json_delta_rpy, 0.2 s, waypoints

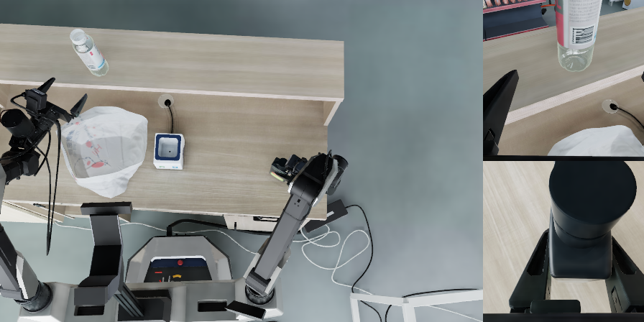R 347 -425 94, 44 72 -53, 84 -54 -3, 36. L 531 198 349, 87 -48 -13, -49 -87 0, 105. Camera -12 -284 1489, 27 -1 -96, -3 -100 0

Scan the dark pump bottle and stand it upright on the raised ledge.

{"right": {"position": {"x": 8.3, "y": 17.6, "z": 53.3}, "rotation": {"roll": -0.8, "pitch": -1.6, "yaw": -0.7}, "grip": 0.00}, "left": {"position": {"x": 0.1, "y": 0.0, "z": -0.1}, "grip": 1.00}}
